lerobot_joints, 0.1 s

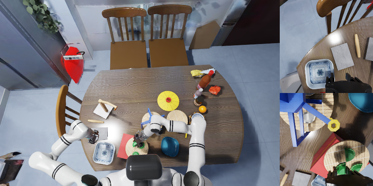R joints 70 89 -141 -94 90 63 144, 227 29 145, -15 37 -92, -93 -36 1, 30. L joints -34 -62 112 107 100 94 62, 270 295 170, 0 0 -100, 94 -33 0, 42. Camera 71 -10 1302, 42 -1 -91, -5 -100 -2
{"right_j1.pos": 70.3, "right_j2.pos": 89.0, "right_j3.pos": -140.9, "right_j4.pos": -93.7, "right_j5.pos": 89.9, "right_j6.pos": 63.5, "right_j7.pos": 144.2, "right_grip.pos": 47, "left_j1.pos": -33.7, "left_j2.pos": -61.9, "left_j3.pos": 112.1, "left_j4.pos": 106.6, "left_j5.pos": 99.7, "left_j6.pos": 93.9, "left_j7.pos": 62.3, "left_grip.pos": 65}

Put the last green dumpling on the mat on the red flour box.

{"right_j1.pos": 70.8, "right_j2.pos": 92.1, "right_j3.pos": -142.2, "right_j4.pos": -92.6, "right_j5.pos": 86.6, "right_j6.pos": 61.4, "right_j7.pos": 147.6, "right_grip.pos": 29, "left_j1.pos": -33.7, "left_j2.pos": -61.9, "left_j3.pos": 112.1, "left_j4.pos": 106.6, "left_j5.pos": 99.7, "left_j6.pos": 93.9, "left_j7.pos": 62.3, "left_grip.pos": 65}
